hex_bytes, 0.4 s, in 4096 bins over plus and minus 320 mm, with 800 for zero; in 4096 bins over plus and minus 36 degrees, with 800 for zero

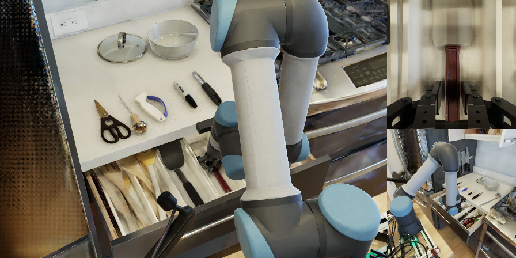R 63 1111 1007, -11 96 24, 91 0 41, 24. Camera 982, 0 69 73, 100 0 0

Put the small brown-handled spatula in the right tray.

8208016CE8047F77FC407
